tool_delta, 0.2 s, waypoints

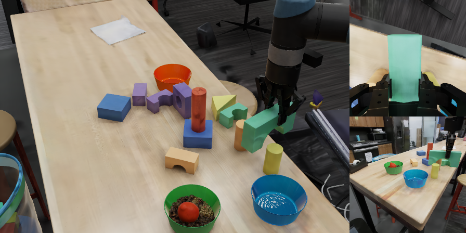R 243 607 816, 0 100 0, 63 0 -78, 29. Camera 729, 0 60 80, 100 0 0

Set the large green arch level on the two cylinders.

R500500469500500499472
